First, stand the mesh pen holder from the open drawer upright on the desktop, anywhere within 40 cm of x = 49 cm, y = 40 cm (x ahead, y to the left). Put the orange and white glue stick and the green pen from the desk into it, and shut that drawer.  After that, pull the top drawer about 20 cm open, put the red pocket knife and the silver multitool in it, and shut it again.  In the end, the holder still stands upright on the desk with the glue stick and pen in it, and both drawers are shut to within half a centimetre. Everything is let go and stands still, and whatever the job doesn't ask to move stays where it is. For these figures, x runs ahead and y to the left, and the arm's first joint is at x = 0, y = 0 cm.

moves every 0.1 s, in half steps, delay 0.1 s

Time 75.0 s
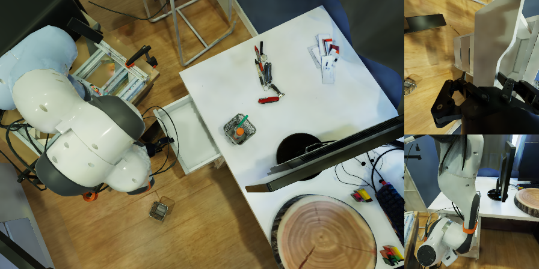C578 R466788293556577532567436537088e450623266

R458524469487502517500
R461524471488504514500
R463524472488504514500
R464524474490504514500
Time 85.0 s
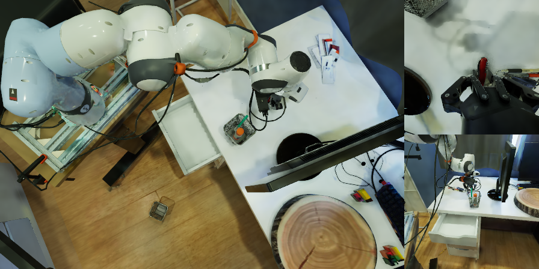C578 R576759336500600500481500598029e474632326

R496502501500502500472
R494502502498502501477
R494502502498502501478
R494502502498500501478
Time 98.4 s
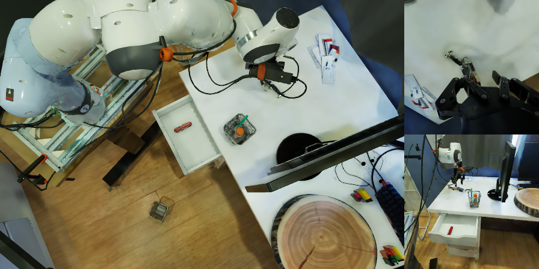C578 R565741359501600500401501517067e468614325

R543510536501488504500
R536508532499490503500
R531506532499490503500
R525504532499492503500
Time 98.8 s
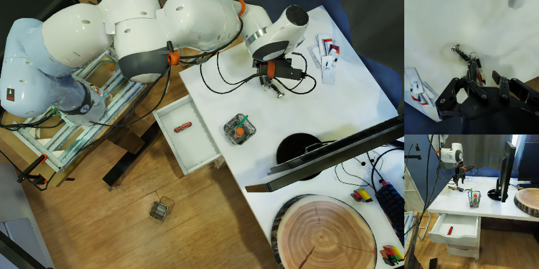C578 R570742361501600500401501512067e471620326

R523504530501492504500
R520504529501494504500
R519504527501494504500
R518504528501494504500
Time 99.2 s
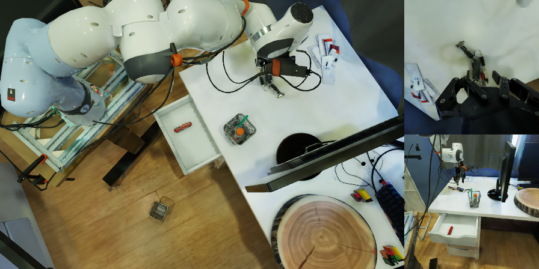C578 R574742362501600500400501509067e472624327

R511504526499494504500
R506504523
R501502523
R498502520
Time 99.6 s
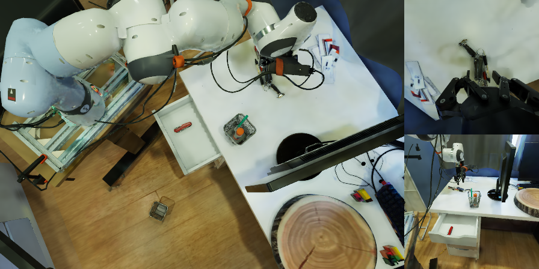C578 R576742363501600500400501506067e473627328

R498500520
R495500518
R497500518
R497500511
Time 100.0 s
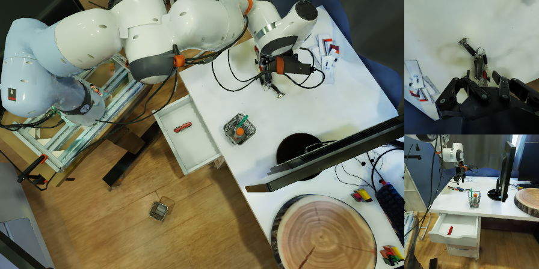C578 R576742365499600499400499506067e473628329

R499502504
hold
hold
hold
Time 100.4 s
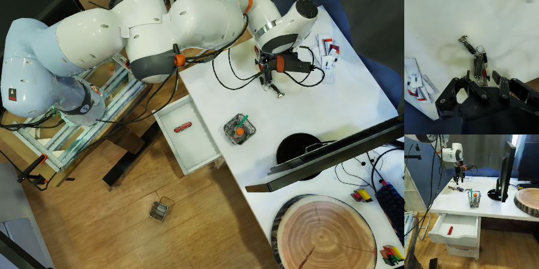C578 R576742366499600499400499505067e473629330

hold
hold
R501518502502498499479
R502538506502494499479
R504536505502494499482
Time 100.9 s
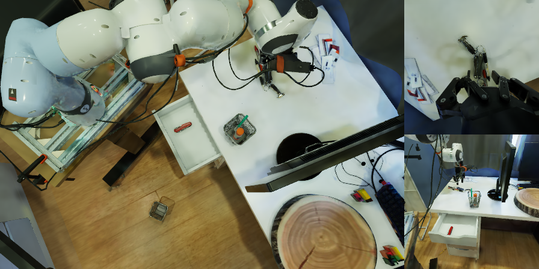C578 R576743366499600499400499505060e473629330

R506544506501494497492
R509542508
R511540509
R513534508
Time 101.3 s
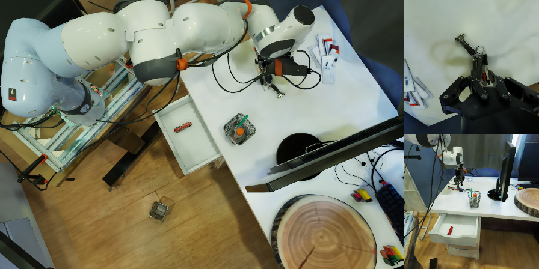C578 R575749366497600500400497503046e474633330

R513524508501496496500
R515518508500496494500
R515518506500498494500
R513520506500498494500
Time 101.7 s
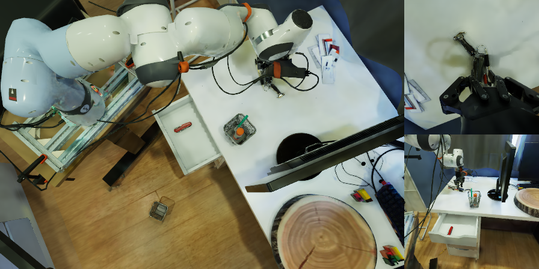C578 R575753366497600500400497503046e475636330

R513522506
R512524504
R512518504498498494500
R512512504498498494500
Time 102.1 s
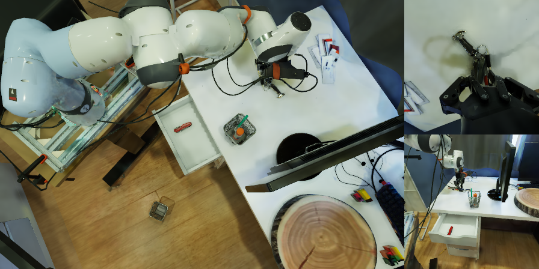C578 R575756366497600501400497503046e475638330

R512506504498498494500
R512504504498498494500
R511502503498498494500
R509502503
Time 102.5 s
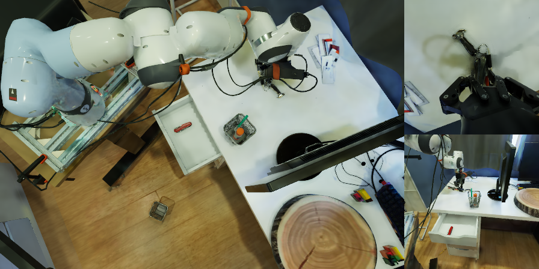C578 R576756367498600501400498503046e475639331

R504504501
hold
hold
hold
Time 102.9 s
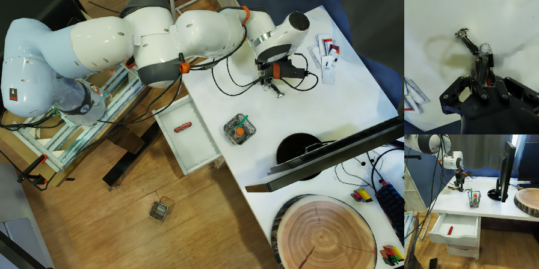C578 R576757367499600500400499502046e475640331

hold
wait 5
R498500501500500500460
R498500501500500500460
R498500501500500500460
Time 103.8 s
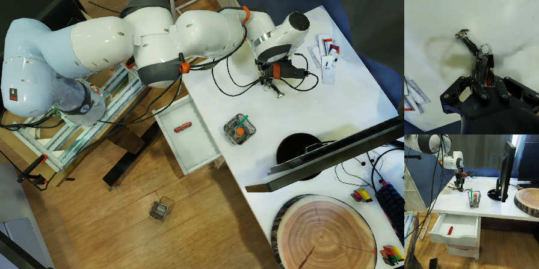C578 R577757367500600500400500502034e475640331

R498500501501500502467
R496500501501500502469
R496500501501500502469
R496500501501500502469
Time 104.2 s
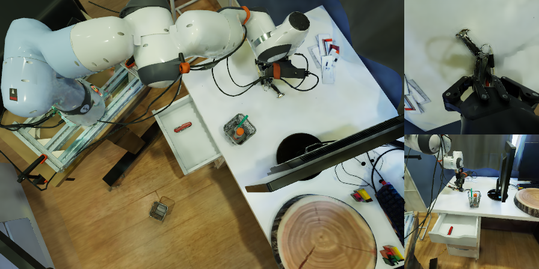C578 R577757367500600500400500502031e475640331

hold
hold
hold
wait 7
R496468499
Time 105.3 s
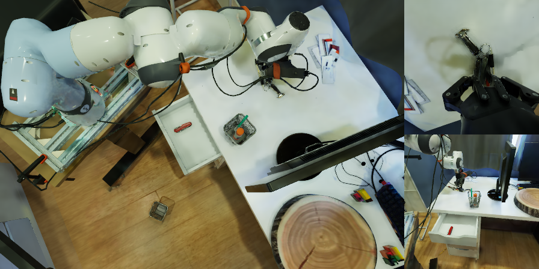C578 R576757367499600500400499502031e475639331

R495436497
R471426482500510500490
R449420466499518498490
R430424453499522498490
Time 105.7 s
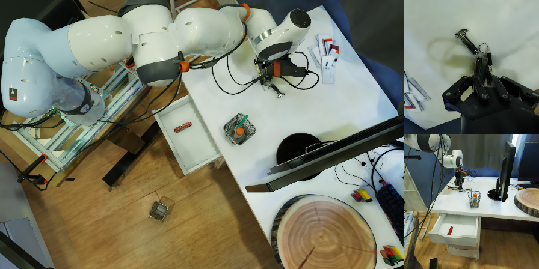C578 R574752366498600499400498504031e474634330

R415440446501526497490
R405456441501528497490
R399466441501530497490
R417470451501526496490
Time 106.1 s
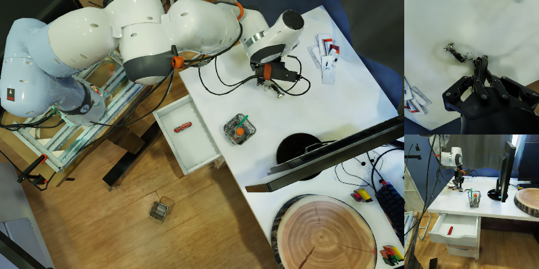C578 R564749360497600499401497515031e471621326

R419470451501526496490
R419468451500528494490
R415468446502530493490
R430466453502526493490
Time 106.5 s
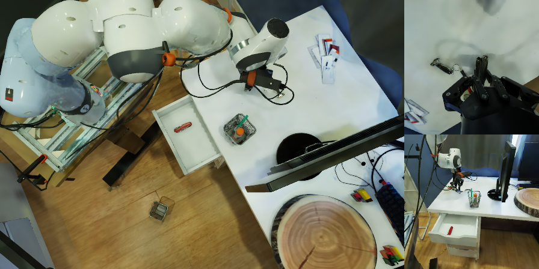C578 R552749354496600499403497526031e467611323

R429466450502528493490
R426464448502530493490
R421466446502532493490
R435466456499526492490
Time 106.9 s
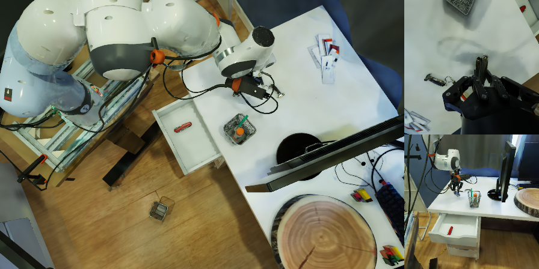C578 R541749347496600500407496537031e463604321

R434466454499526492490
R432466453501528491490
R424466447501530491490
R439466455501526491490
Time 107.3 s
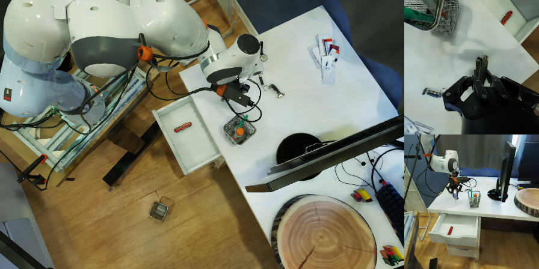C578 R530750341496600499412497547031e458598319

R440466450501528491490
R439466448501530491490
R433468442501532491490
R446470450501526491490
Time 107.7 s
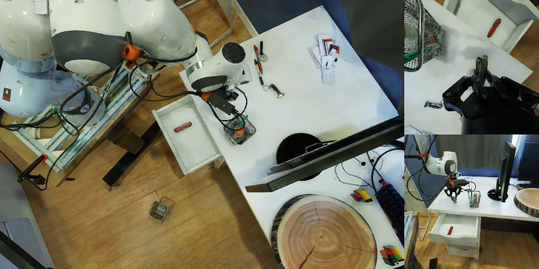C578 R519750335496600500418497557031e454593318

R448470445501528491490
R448472439501530491490
R444474432499532492490
R458472442499526492490
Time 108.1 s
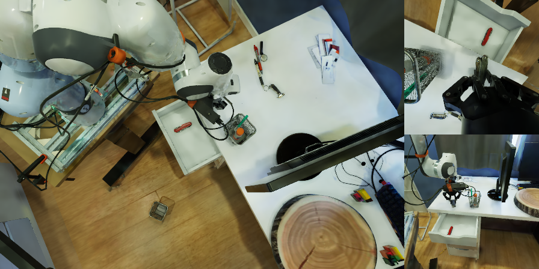C578 R509750327495600500425496566031e451590316

R461474437499528490490
R464474434501530489490
R458478423501532489490
R468478435501526489490
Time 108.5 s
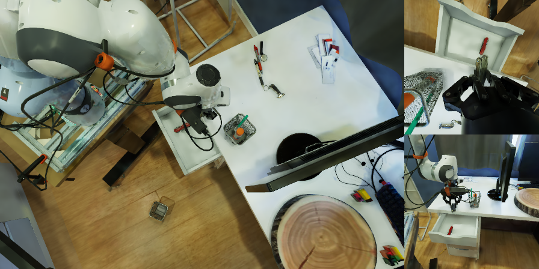C578 R501751318495600500433497574031e448588313

R469482430499526490490
R470484428499528490490
R468488422499530490490
R477486436499526490490
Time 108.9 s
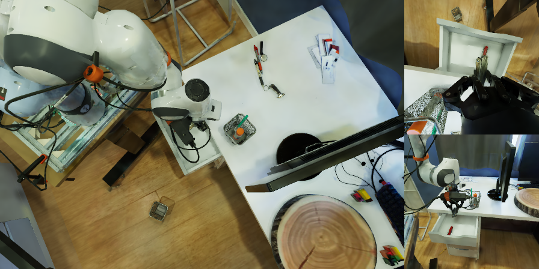C578 R494752308495600500441497581031e447588309

R484508444499522490490
R491532454499520490490
R493556458499520492490
R500550466499516492490
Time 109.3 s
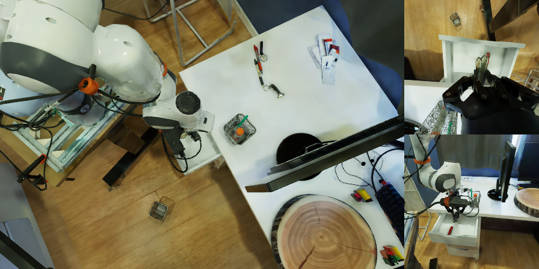C578 R489756301496600500448498585031e449590306

R509562476499512492490
R523570480499510492490
R529582484499508492490
R530570484498508492490
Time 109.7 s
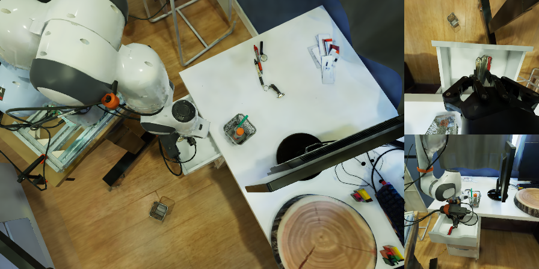C578 R487767300496600501450497586031e456598304

R530576484497506490490
R530576484495506491490
R530574484495506491490
R530568484495506491490
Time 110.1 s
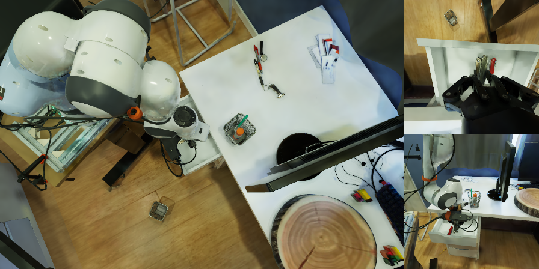C578 R487778300496600502450496587031e463609302

R530550484495506491490
R530538482495506491490
R530530482495504491490
R530524482495504491490
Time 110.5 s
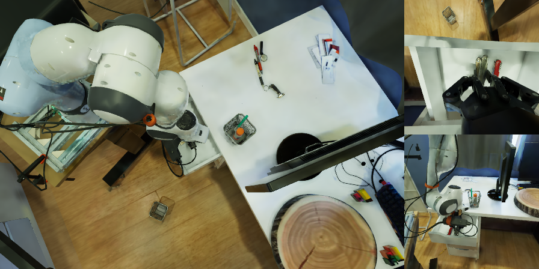C578 R487787300496600502451496587031e468617302

R528518482495504491490
R528516482496504493490
R526514483496504493490
R526512483495504491490
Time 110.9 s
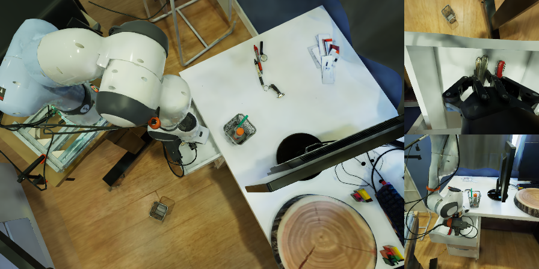C578 R487790300496600503451496587031e469621301

R526512483495504491490
R524506484495504491490
R524504484494504494490
R524504484494504494490
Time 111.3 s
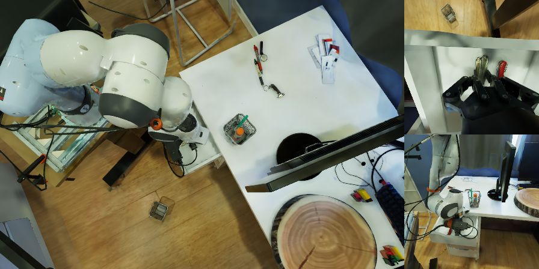C578 R487792300496600503451496587031e470622301

R524504484494504494490
R524504484496506493490
R524504484496506493490
R524504484496506493490
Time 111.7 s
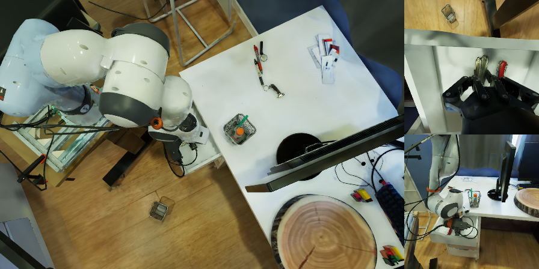C578 R487792300496600502450496587031e470622302

R524504484496506493490
R520504485496504493490
R517504486496504495490
R511504490
